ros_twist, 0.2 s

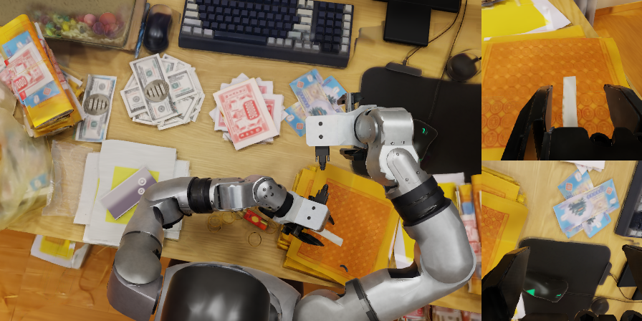R 324 -142 204, 26 17 -95, 93 24 29, 75. L 150 -161 73, -28 -81 -51, -95 31 2, 41. Camera 80 -8 944, 20 4 -98, 19 -98 0

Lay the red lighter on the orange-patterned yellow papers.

right_twist: {linear: {x: 0.000, y: 0.000, z: 0.000}, angular: {x: 0.00, y: 0.00, z: 0.00}}
right_gripper: {position: 0.076}
left_twist: {linear: {x: 0.003, y: 0.015, z: -0.004}, angular: {x: -0.01, y: 0.00, z: -0.01}}
left_gripper: {position: 0.042}
